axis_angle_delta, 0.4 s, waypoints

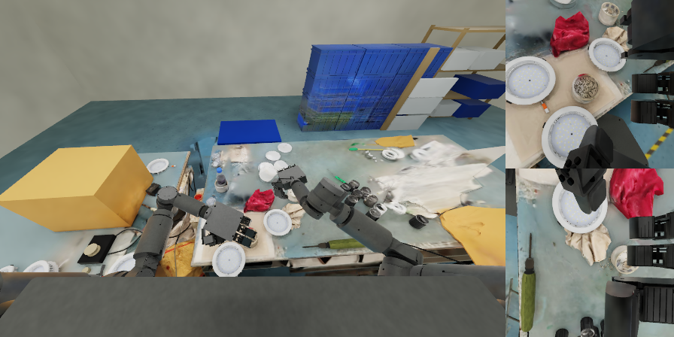R 522 -161 247, -15 -11 -98, -91 39 9, 37, tips -59 -66 136, -67 -111 133, -42 -127 131, -6 -90 64. L 311 70 247, 14 9 -99, 7 -99 -8, 36, tips -58 86 125, -61 127 121, -39 154 127, -11 105 32. Base. Camera 57 1 864, 71 0 -71, 0 -100 0

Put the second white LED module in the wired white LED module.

right position: 0.0 0.0 -9.8; rotation: 0.21 -0.52 0.83 0.1; gripper: 3.9; thumb: 0.0 -0.1 0.0; index: 0.0 0.0 0.0; middle: 0.0 0.0 0.0
left position: 0.0 0.0 -9.8; gripper: 3.8; thumb: 0.0 0.0 0.0; index: 0.0 -0.1 0.0; middle: 0.0 -0.1 0.0; ring: 0.0 0.0 0.0
base: 0.0 0.0 0.0
